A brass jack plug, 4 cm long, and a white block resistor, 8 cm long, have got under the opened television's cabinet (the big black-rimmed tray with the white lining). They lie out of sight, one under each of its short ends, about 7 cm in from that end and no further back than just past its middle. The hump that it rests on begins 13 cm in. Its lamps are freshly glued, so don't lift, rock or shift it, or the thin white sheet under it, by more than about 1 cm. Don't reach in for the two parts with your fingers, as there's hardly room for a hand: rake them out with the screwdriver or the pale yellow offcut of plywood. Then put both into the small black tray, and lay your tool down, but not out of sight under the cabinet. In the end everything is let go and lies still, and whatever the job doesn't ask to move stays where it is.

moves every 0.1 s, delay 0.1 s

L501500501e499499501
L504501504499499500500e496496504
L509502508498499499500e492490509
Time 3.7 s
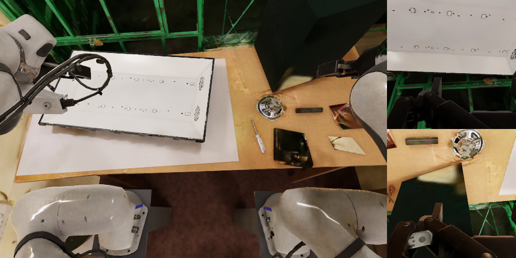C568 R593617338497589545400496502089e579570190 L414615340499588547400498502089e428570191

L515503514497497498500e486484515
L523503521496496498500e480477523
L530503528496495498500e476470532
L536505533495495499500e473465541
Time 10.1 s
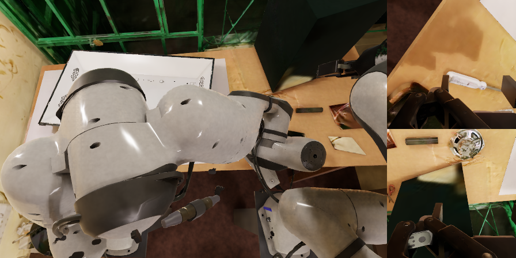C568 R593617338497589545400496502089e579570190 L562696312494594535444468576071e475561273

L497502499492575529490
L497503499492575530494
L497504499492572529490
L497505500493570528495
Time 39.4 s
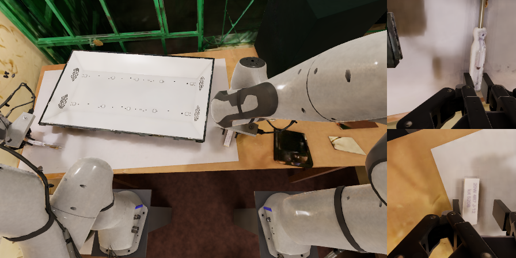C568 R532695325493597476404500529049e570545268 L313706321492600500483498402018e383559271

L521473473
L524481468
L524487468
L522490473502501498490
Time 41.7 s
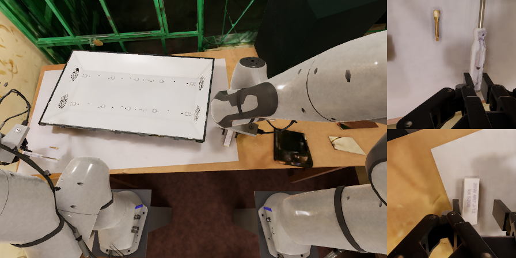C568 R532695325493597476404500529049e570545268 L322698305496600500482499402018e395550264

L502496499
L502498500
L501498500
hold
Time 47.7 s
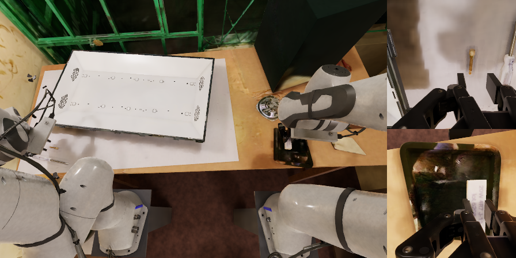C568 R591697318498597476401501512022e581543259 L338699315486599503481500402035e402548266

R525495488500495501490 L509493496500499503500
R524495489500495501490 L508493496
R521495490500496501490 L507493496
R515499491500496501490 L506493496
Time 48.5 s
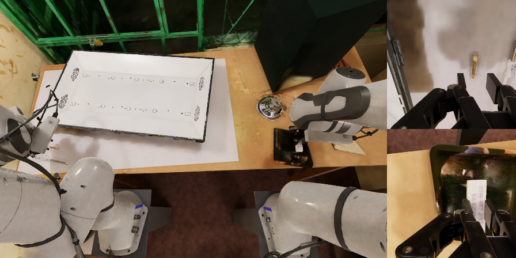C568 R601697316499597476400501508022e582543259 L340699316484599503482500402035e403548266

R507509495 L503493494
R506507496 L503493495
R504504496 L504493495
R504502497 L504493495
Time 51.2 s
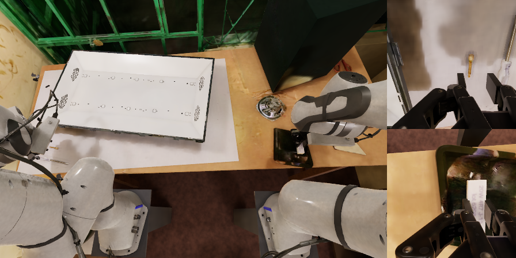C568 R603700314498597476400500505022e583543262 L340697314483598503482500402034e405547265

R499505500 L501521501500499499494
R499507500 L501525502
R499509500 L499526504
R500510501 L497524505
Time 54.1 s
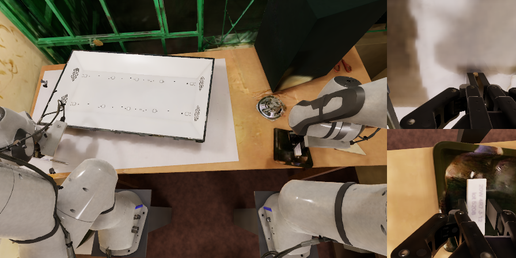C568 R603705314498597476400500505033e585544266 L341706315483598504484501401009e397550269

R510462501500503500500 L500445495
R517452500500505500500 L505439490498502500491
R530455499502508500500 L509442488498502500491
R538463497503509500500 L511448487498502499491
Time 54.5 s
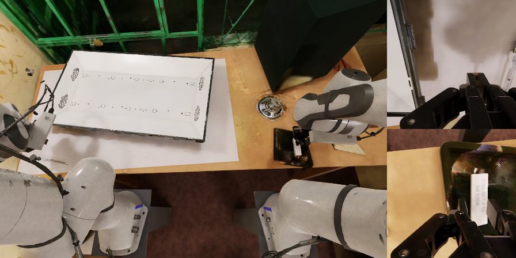C568 R606697316499597476400501509033e584543261 L338693317482598504485502401009e408546265

R542473495503509501500 L513455489498502499491
R544479494502509501505 L513461492498502498491
R544482496502509502505 L513464494499502498491
R545483497502508502500 L511465494499502498491
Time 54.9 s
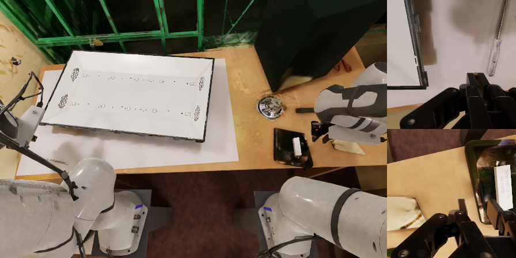C568 R617691316498598480402502519034e583543253 L338680316481598503485500401009e421543260

R531487497501505502500 L510475495
R532488497500505502500 L509479496500502498491
R534489498500506501500 L508482497500502497491
R541488499501507501500 L508483497500502497491
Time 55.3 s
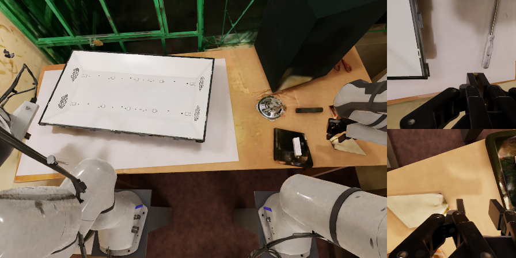C568 R630686317496599485405501530039e585543253 L339671315480598502484499401009e430543255

R532491498500505502500 L508487498500502497491
R531492497500505502505 L507491499500502497491
R528493498499504502505 L507495499500502496491
R527493499500504502500 L507497500500502496491
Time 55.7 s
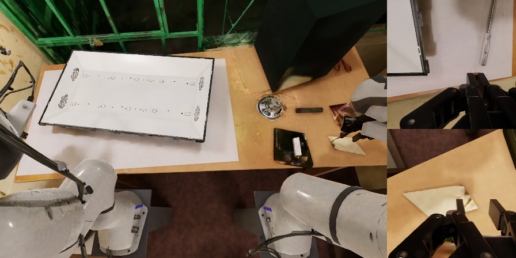C568 R640684317497599487407502537039e586543253 L339668314480598502484499401009e432543254

R525493499500504503500 L507498500500502496491
R520494499500503503500 L506498500501502496491
R515495499500502503500 L506498500501502496491
R511496500500501504500 L506498500500501497491
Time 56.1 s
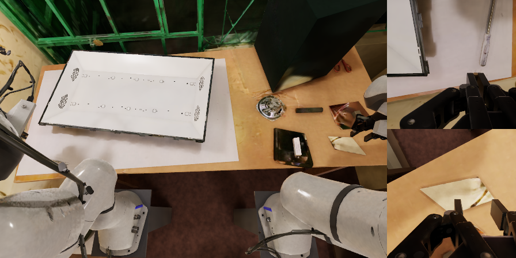C568 R649682317497599488409503542044e588543255 L339668314480598502484499401009e433543254

R508496499500501504500 L506498501500501497491
R507496499500501504500 L506498501500502497491
R506496500500501504500 L506498501500502497491
R506496500500501504500 L506498501500502497491
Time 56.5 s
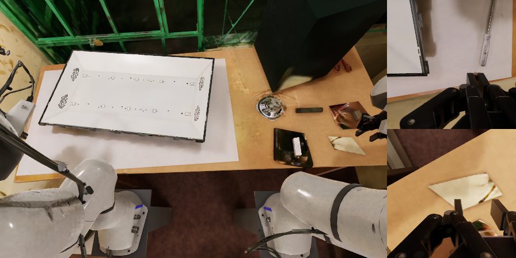C568 R653681317498599489411503545044e589543256 L339668314480598502484499401009e433543254

R504497500500501504500 L506498501500501497491
R501497500500501504500 L506498500500501497491
R499498500500500505500 L505497500
R497498500500500505500 L505497501
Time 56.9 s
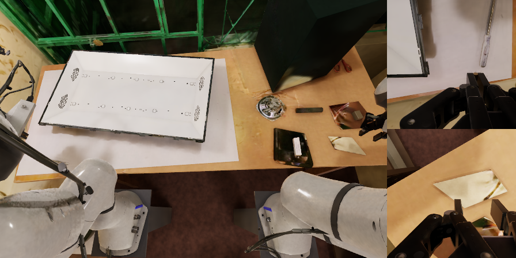C568 R656681317498599489411504546044e590544257 L339668314481598502484499401009e433543254

R496498500500500505500 L505497501
R495499500501499505500 L505498501
R495499499501499504500 L504498501
R495498499501499504500 L504498501
R495498499501499504500 L504498501
R495498499501499504500 L504498501
R495498499501499504500 L504498501
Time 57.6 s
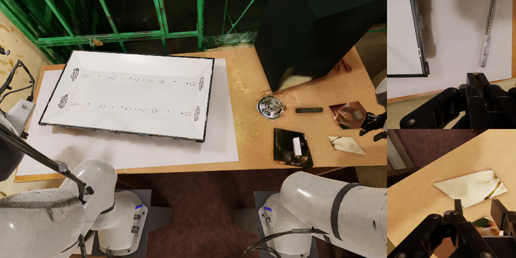C568 R656681317498599488412503547044e590544258 L340668314481598502484499401009e433543253

R495498499501499504500 L504498501
R496498499500499504500 L503498500
R497498500 L502499500
R498498501
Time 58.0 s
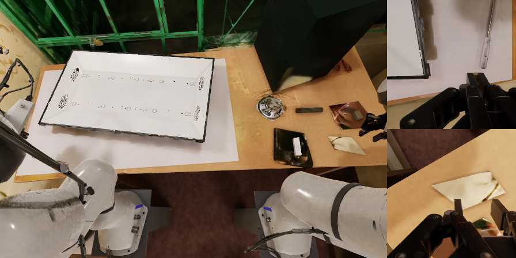C568 R655681316495599489411501546044e591544257 L340668314483598503483500401009e433543253

R498499502
R498499502
R498499502
R498499502
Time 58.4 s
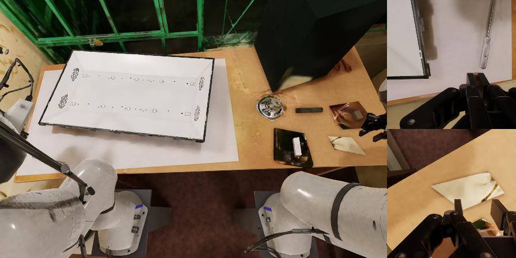C568 R655680316494599489411500546044e591544257 L340668314483598503483500401009e433543253

R498500502
R498500502
R499500502
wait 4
L501500503500501500491e499500500
L504500513500503500491e496500502
L511500529499507500491e492500504
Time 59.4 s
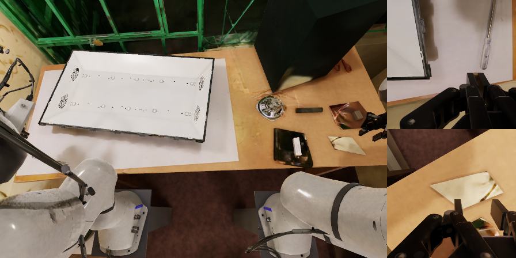C568 R655680317494599489411500546044e591544257 L341668315483599503483500402009e433543253

L519500549498511500491e486499508
L530500570497515500491e480499513
L541502587497519499491e473500520
L555505600496521500491e468501528
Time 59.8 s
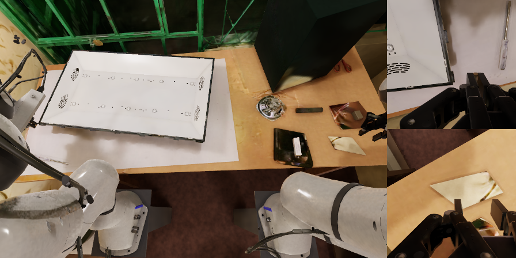C568 R655680317494599489411500546044e591544257 L348666328483598504470499404009e433543254

L570509608495524500491e466502536
L589511613495526501491e467505545
L565512582496518501491e473505538
L580513582496519501491e477507544
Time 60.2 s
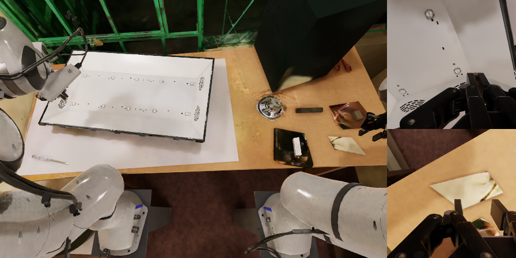C568 R655680317494599489411500546044e591544258 L369665354484599506449497414009e429543259

L600514582497522502491e483510550
L579513564497517501491e486509541
L609514566498520501491e492512548
L635515562498524502491e500516553
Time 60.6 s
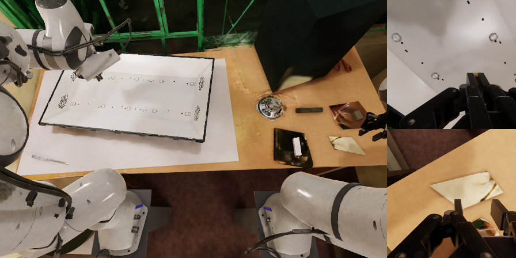C568 R655680317494599489411500546044e591544258 L403667378485599507429494430009e426545270

L604514548499518502491e501514545
L631517542499520502491e511518550
L651519530500523502491e520522553
L614518523500517502491e517519544
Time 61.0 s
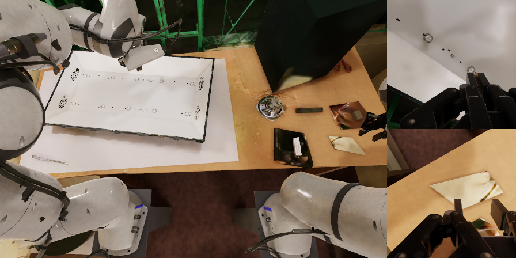C568 R655680317494599489411500546044e591544258 L438668388487599510416494446009e428547278

L639520510500519501491e527523546
L657521494501521501491e537527545
L619519495501516501491e530523537
L639520477501517501491e540527535
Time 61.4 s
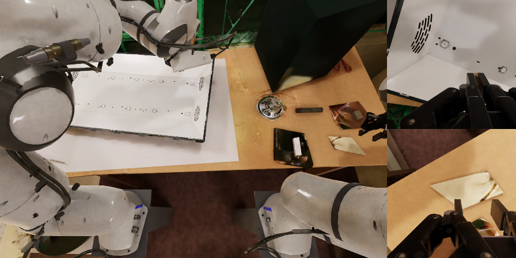C568 R655680317494599489411500546044e591544258 L488670387490599513405494471009e437552288

L647522460502519500491e548531531
L610519471502514500491e538526526
L621521453502514500491e546530522
L623522439502515499491e551532517
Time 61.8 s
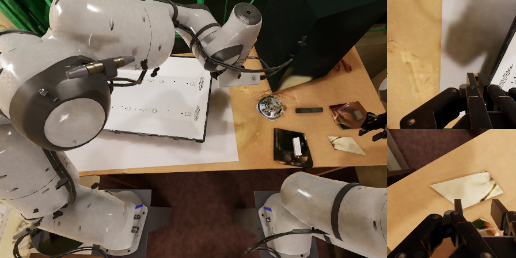C568 R655680317494599489411500546044e591544258 L526672374494599515401496489009e448557293

L592520456502511500491e540528515
L597521441502511499491e545530510
L594522434502511499491e547532506
L596522424502512498491e550533502
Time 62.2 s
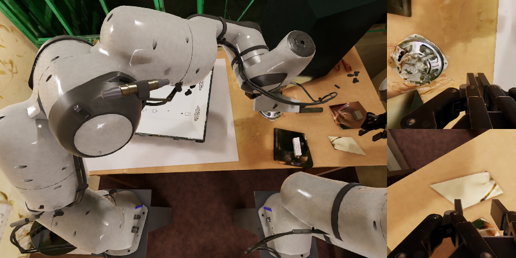C568 R655680317494599489411500546044e591544258 L560674350498599516400497506009e461563293

L589523419501511498491e550533498
L574522428501509499491e544531496
L555521447501506499491e536528497
L536519472502503499491e526523501
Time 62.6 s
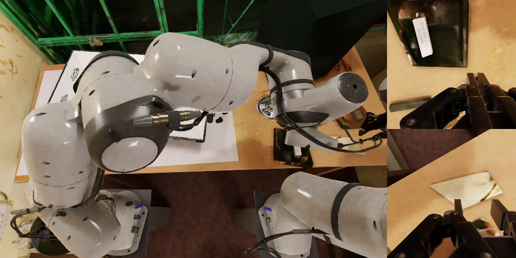C568 R655680317494599489411500546044e591544258 L582676324503599515402500519009e471568290

L520517494e517518505
L510516506
L506515510502497500491
L504514509502498500491
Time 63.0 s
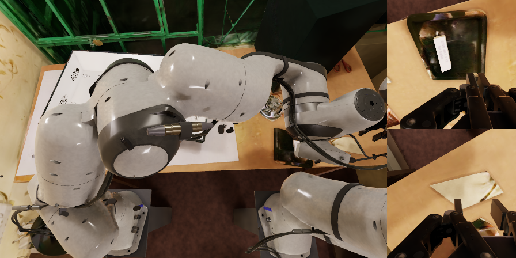C568 R655680317494599489411500546044e591544258 L590677315504599515403501523009e476571289

L504514508502498501491
L503514507502498501491
L504514506
L504515505
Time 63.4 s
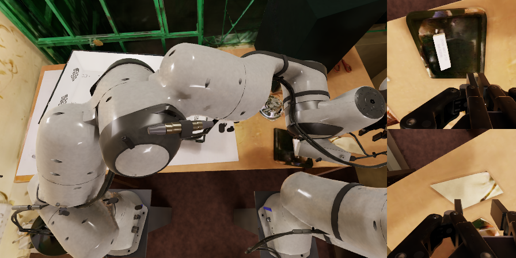C568 R655680317494599489411500546044e591544258 L590677316504599515403500523009e476571290

L504515505
L504515505
L504514505
L504514505
L504513504
L504511503
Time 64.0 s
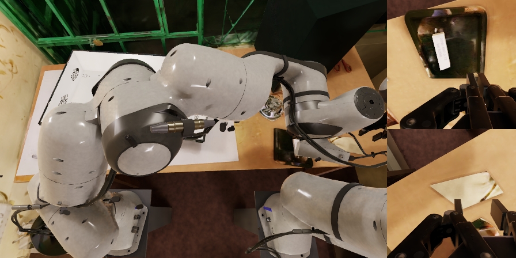C568 R655680317494599489411500546044e591544258 L590678317503599515403500523009e477572290

L504509503
L504508501
L503505500
L502503501
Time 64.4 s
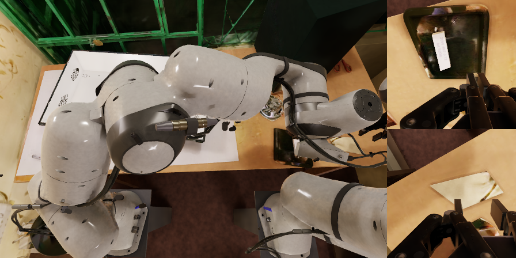C568 R655680317494599489411500546044e591544258 L591680317503599516402499522009e478573291

L502502501
L502501501
L501502501
L501502501
L501502500
L501502500
L501502500
L501502501
L500502501
L500502501
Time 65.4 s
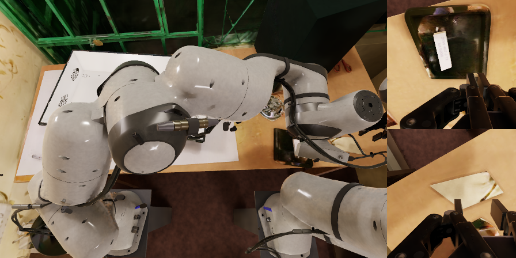C568 R655680317494599489411500546044e591544258 L591680317503599516402499521009e478573291

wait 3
L501511500
L501520500
L502530499
L503536499
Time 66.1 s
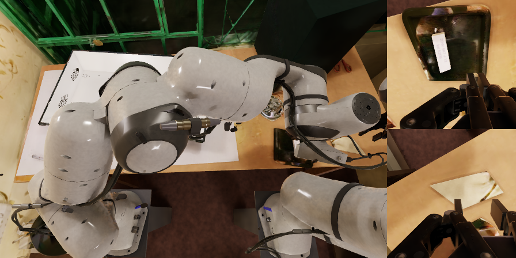C568 R655680317494599489411500546044e591544258 L591682317502599516402499521009e478574291

L504538499
L505537499
L505535500
L506534500
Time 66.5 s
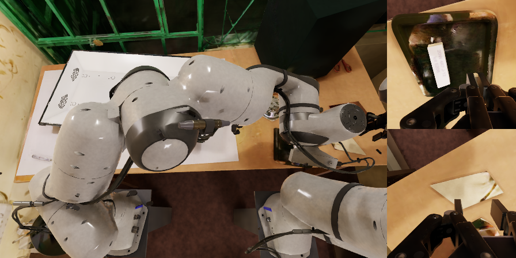C568 R655680317494599489411500546044e591544258 L590694316501599516402498521009e482579293

L506529501
L506525501
L505518502
L505512502
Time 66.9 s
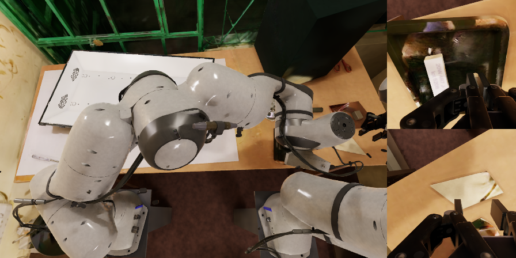C568 R655680317494599489411500546044e591544258 L591703316501599516402498521009e484584294

L505506503
L504502502
L504500502501500497514
L503500502501500497513
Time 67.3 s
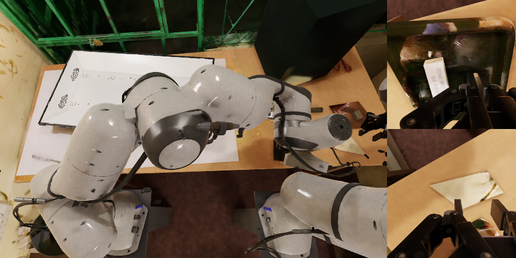C568 R655680317494599489411500546044e591544258 L591706316501599516402498521009e485585294

L503501502501500498513
L502501501
L502501501
L502500501
